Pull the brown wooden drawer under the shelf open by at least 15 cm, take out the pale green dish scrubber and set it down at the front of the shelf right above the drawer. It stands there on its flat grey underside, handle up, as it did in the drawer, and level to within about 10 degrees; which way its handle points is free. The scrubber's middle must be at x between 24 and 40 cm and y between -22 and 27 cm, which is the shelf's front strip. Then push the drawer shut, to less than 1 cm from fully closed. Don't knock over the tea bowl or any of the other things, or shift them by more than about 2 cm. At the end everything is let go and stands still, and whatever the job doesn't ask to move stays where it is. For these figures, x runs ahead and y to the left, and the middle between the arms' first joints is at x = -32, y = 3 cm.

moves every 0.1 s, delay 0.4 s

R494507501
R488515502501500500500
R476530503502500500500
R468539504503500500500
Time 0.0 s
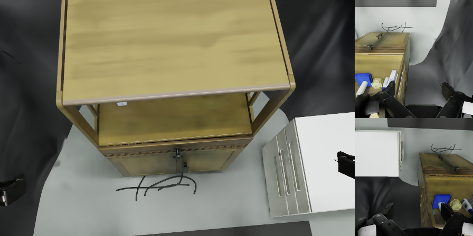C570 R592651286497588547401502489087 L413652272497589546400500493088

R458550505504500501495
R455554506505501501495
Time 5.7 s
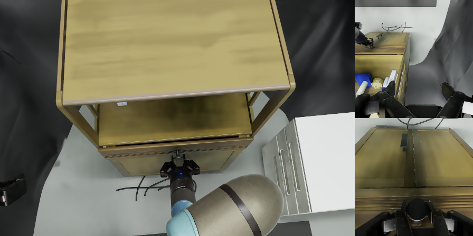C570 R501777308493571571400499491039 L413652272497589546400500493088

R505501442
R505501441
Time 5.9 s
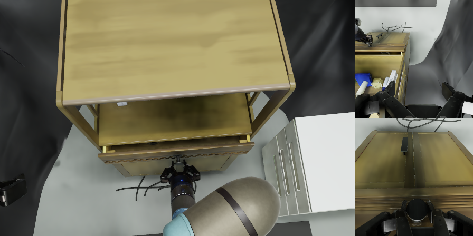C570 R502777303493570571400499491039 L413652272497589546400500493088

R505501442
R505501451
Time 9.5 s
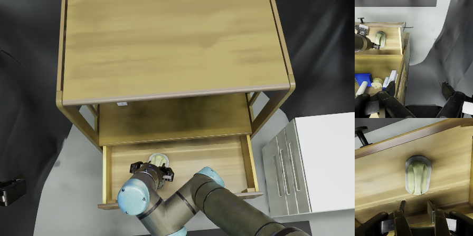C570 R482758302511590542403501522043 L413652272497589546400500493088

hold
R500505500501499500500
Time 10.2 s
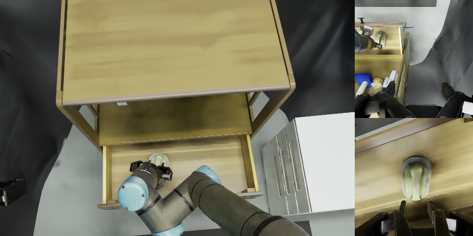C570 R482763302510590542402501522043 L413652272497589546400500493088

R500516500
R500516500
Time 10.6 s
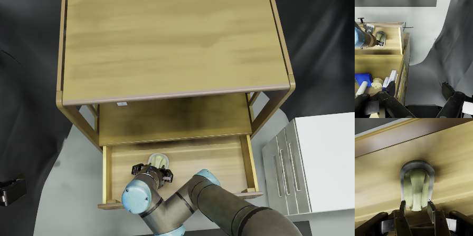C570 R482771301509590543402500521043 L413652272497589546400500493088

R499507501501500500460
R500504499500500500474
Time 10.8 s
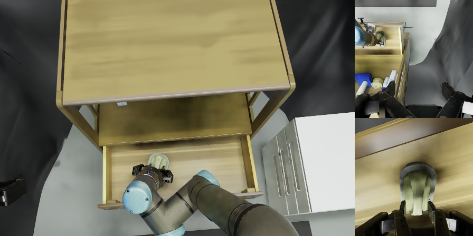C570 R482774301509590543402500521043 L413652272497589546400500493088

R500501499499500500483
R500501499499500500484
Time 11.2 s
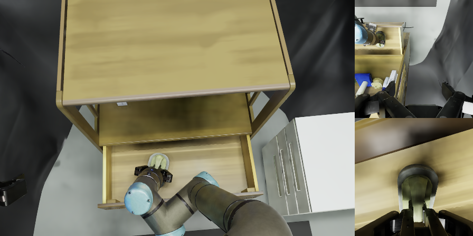C570 R482776302509589544402499520016 L413652272497589546400500493088

hold
hold
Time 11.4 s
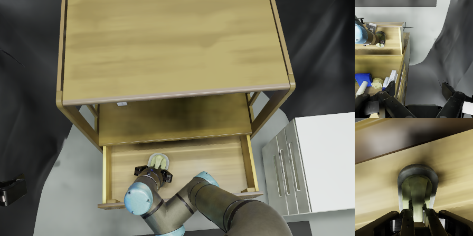C570 R482776302508590544402499520016 L413652272497589546400500493088

R501494497
R501487495
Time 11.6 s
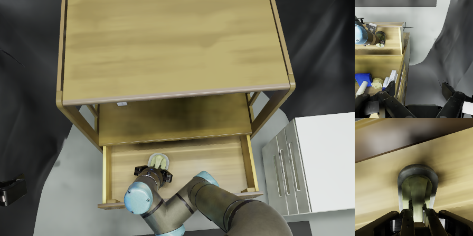C570 R482776302508590543402499520016 L413652272497589546400500493088

R501467494
R500452493
R500436495
R500431498
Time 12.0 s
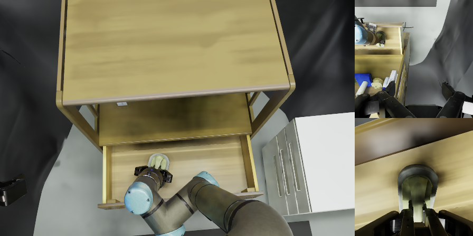C570 R482775301509590543402500520016 L413652272497589546400500493088

R498429509
R497431518501499500490
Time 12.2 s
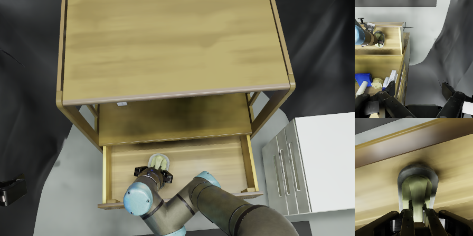C570 R482764299509590543402500520016 L413652272497589546400500493088

R496454542501497500490
R496476559501495500490
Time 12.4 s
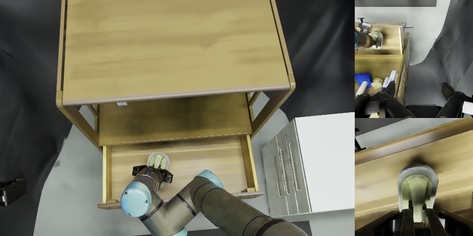C570 R482755299509590543402500520016 L413652272497589546400500493088

R495496566500495500490
R496501560500496500490
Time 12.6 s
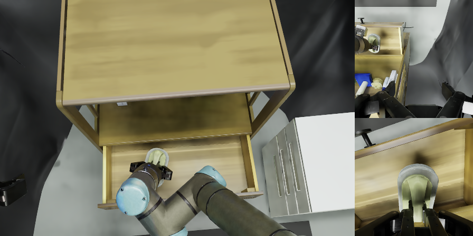C570 R482742302509590543402500520016 L413652272497589546400500493088

R497502543
R498502530500498500490
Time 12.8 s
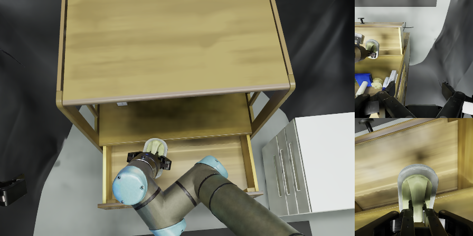C570 R481736312507590544401500517016 L413652272497589546400500493088

R499501512
R500501505
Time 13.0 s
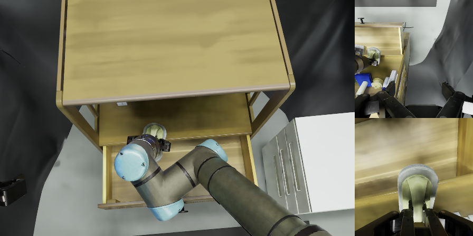C570 R480736323506590544401500514016 L413652272497589546400500493088

hold
hold
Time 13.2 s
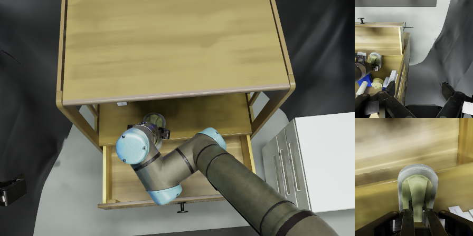C570 R479737329505590544401499513016 L413652272497589546400500493088

hold
hold
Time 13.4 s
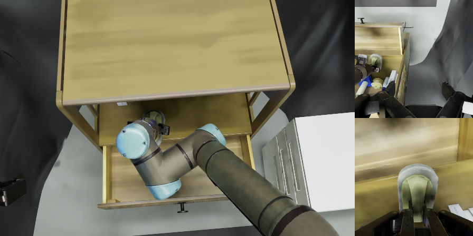C570 R479737331505590544401500512016 L413652272497589546400500493088

R499502506
R499505511
R498511519
R498514522
R498516519
R499515513
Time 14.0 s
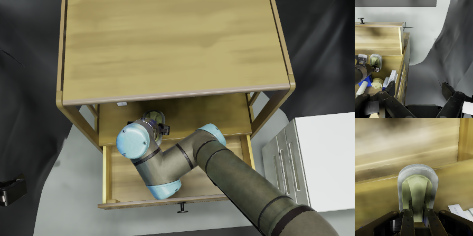C570 R479738332505590544401500512016 L413652272497589546400500493088

R500513507
R500511505
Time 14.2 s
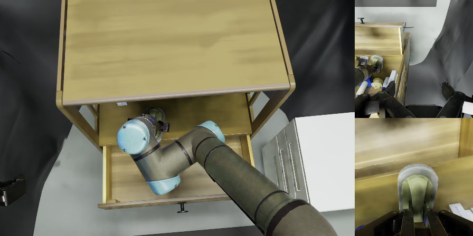C570 R479741337505590544401500512016 L413652272497589546400500493088

R500506502500500500528
R499503501500500500528
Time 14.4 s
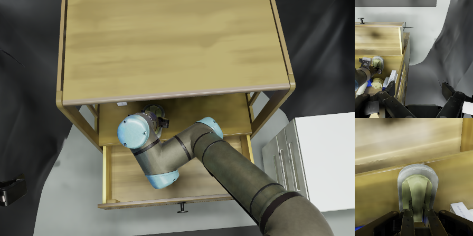C570 R478743338505590544401500512016 L413652272497589546400500493088

R500501501500500500528
R500501501500500500518
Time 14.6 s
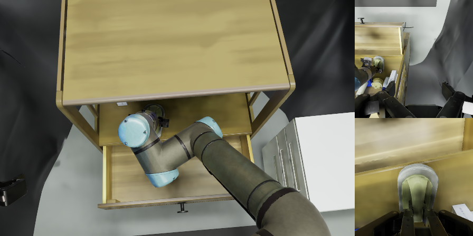C570 R478745339505590544401500512016 L413652272497589546400500493088

R500501500500500500505
hold
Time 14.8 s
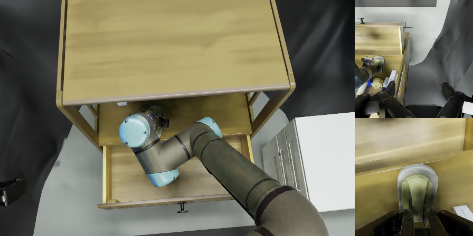C570 R478746339505590544401500512025 L413652272497589546400500493088

hold
R499494497
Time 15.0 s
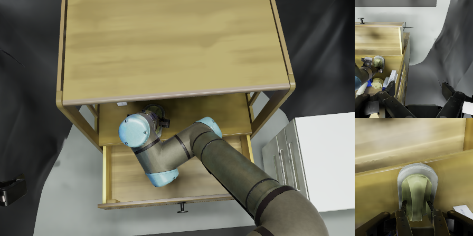C570 R478745340505590544401499512044 L413652272497589546400500493088

R499487493
R501474479
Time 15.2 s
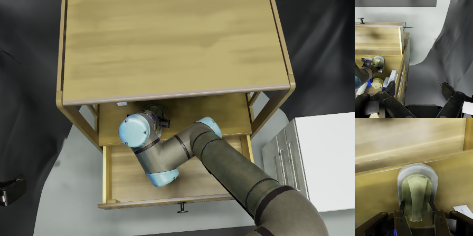C570 R478746340505590544401500512044 L413652272497589546400500493088

R504467468501499500500
R512479449502497500500
R519497439503495499500
R524509431504494499500
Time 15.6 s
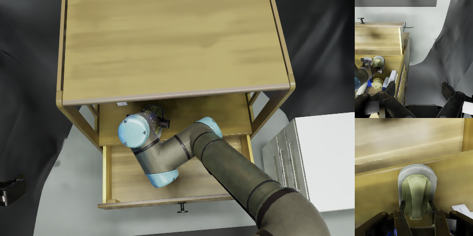C570 R478742337505590544401500512044 L413652272497589546400500493088

R524509433505494500500
R524509433505495500500
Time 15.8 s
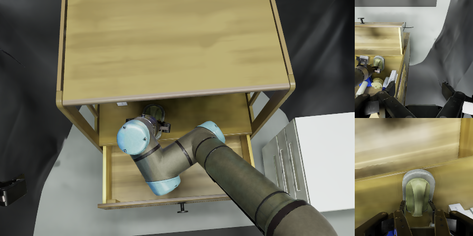C570 R480737329504589545401499511044 L413652272497589546400500493088

R524509432504495500500
R524509432504495500500
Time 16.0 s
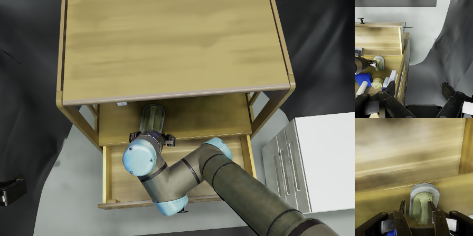C570 R485739316504588547400500507044 L413652272497589546400500493088

R524510432504494500500
R524511432504494499500
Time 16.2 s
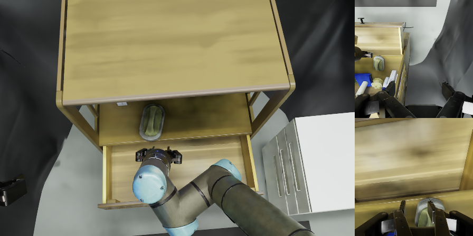C570 R490741301501587550400500503044 L413652272497589546400500493088

R524510433504494499500
R521524442504496500500
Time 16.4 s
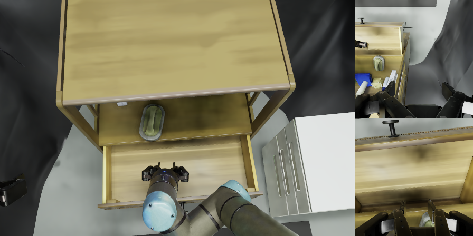C570 R494743291500586551400500501044 L413652272497589546400500493088

R518538452503496500500
R509552480
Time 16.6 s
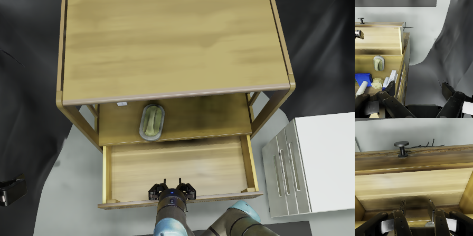C570 R500746275498584554400500496044 L413652272497589546400500493088

R503553501
R499536518
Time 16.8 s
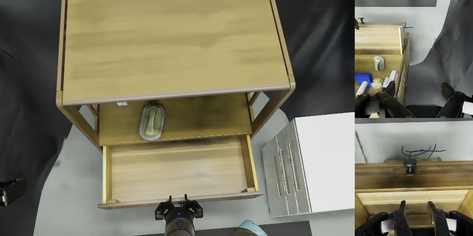C570 R503748267497583556400500493044 L413652272497589546400500493088

R499516519
R499501513
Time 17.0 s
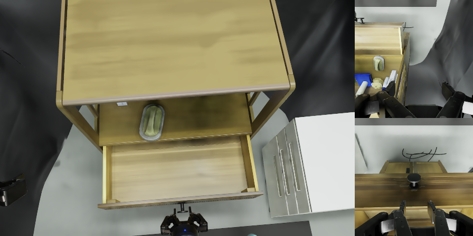C570 R505757261496582557400501491044 L413652272497589546400500493088

R499501505
hold
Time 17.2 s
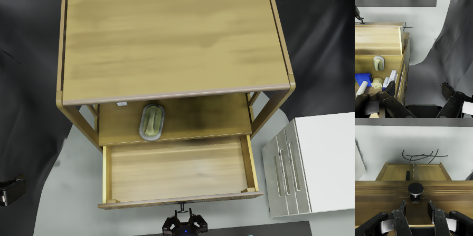C570 R505766264496582556400501491044 L413652272497589546400500493088

hold
hold
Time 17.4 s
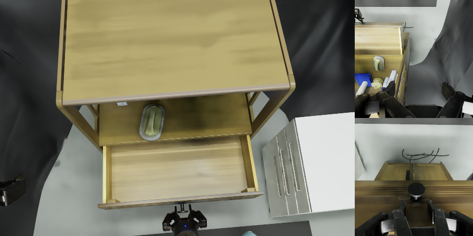C570 R505766267496582557400501491044 L413652272497589546400500493088

R500500505
R499500510
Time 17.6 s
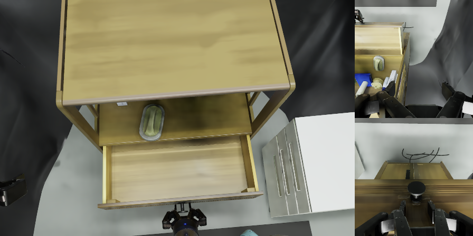C570 R505766267496582557400501491044 L413652272497589546400500493088

R499500521
R498500528
R497500542
R496500550
R496500557
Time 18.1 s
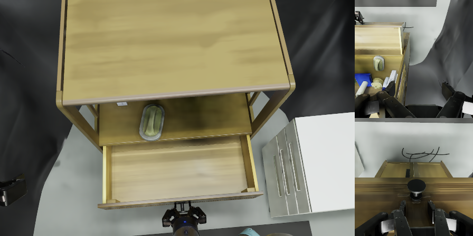C570 R504767270496582556400501491044 L413652272497589546400500493088

R496500557
R496500557
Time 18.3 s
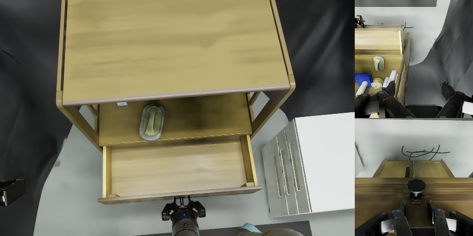C570 R504767277496582556400501491044 L413652272497589546400500493088

R496499557
R497499548
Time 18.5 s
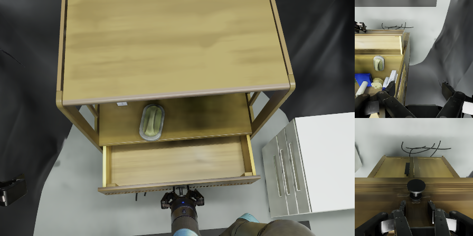C570 R503767287496582556400501491044 L413652272497589546400500493088

R498499540
R499501526
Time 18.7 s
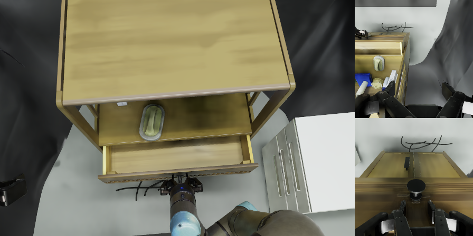C570 R502767298496582556400501491044 L413652272497589546400500493088

R499500520
R499500512
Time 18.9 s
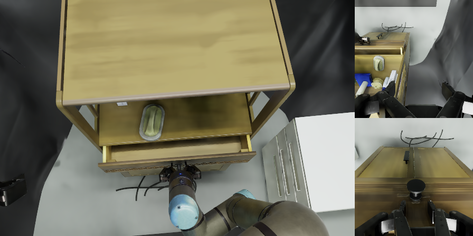C570 R501766308496582557400501491044 L413652272497589546400500493088

R499500511
R500500507
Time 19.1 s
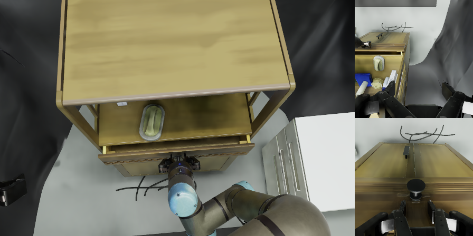C570 R501766313496582557400501491044 L413652272497589546400500493088

R501500503
hold
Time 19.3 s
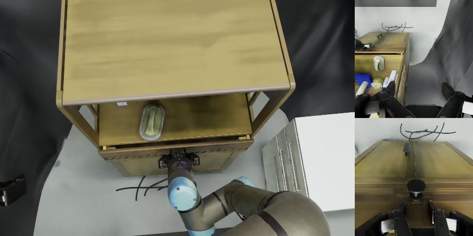C570 R500766315496582556400501491044 L413652272497589546400500493088

hold
hold
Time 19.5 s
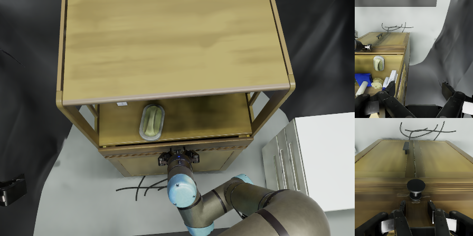C570 R500767317496582557400501491044 L413652272497589546400500493088

hold
R500497496
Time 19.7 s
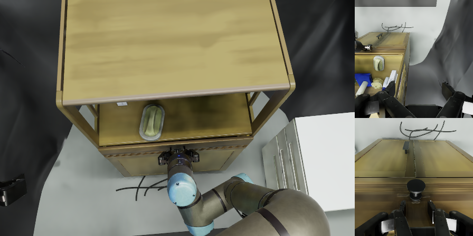C570 R501767317496582556400501491044 L413652272497589546400500493088

R501495491
R501489478
R502484469
R502481462
R502481462
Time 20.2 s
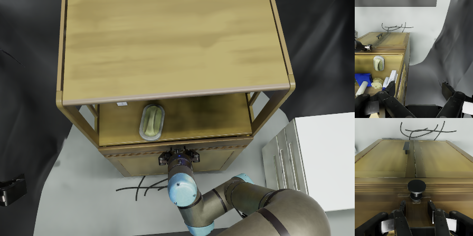C570 R501766316496583556400501491044 L413652272497589546400500493088

R501486472
R501490482
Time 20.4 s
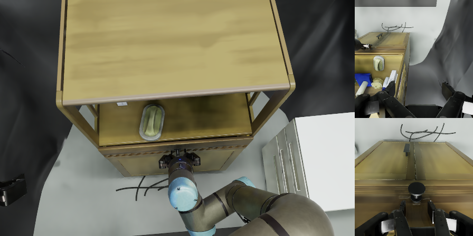C570 R501764310496583556400501491044 L413652272497589546400500493088

R501496492
R500498496
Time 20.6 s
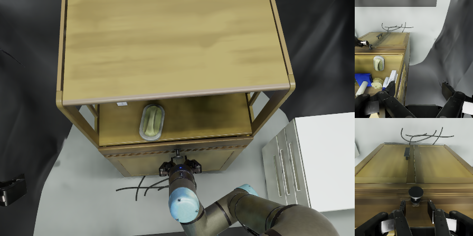C570 R502760303496583556400501491044 L413652272497589546400500493088

hold
hold
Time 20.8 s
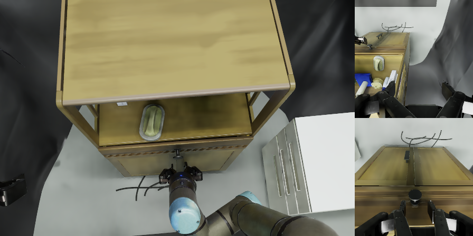C570 R502758299496582557400501491044 L413652272497589546400500493088

hold
hold
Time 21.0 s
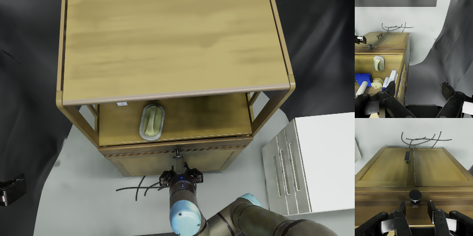C570 R502758298496582557400501491044 L413652272497589546400500493088

hold
hold
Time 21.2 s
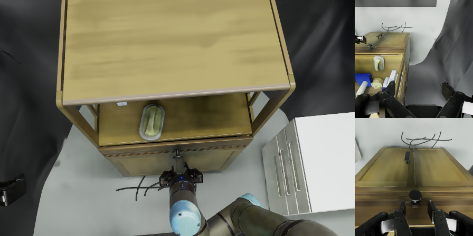C570 R502758298496582556400501491044 L413652272497589546400500493088

hold
hold
